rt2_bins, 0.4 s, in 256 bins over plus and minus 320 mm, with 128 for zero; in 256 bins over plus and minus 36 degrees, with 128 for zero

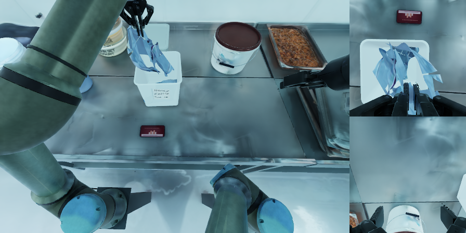R 375 -363 421, 46 1 -89, -2 100 0, 87. L 634 159 432, -1 0 -100, -6 100 0, 9. Camera 79 7 766, 46 2 -89, 2 -100 -1

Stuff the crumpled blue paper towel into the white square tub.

0 128 128 128 128 128 128 0 128 125 120 128 128 128 254
